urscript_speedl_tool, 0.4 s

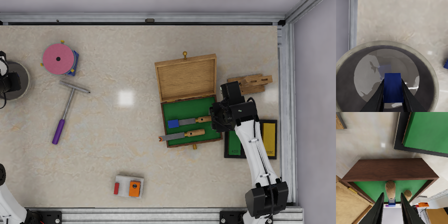R 168 1142 28, -30 95 -6, 14 -2 -99, 33. L -568 1185 176, -5 95 29, 99 0 16, 28. Camera 1230, 1 100 5, 100 -1 0

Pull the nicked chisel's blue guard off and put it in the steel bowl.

speedl(in_tool([0.000, 0.000, 0.025, 0.00, 0.00, 0.00]), a=5) # right
rq_move(164) # right
speedl(in_tool([0.000, 0.000, 0.000, 0.00, 0.00, 0.00]), a=5) # left
rq_move(255) # left
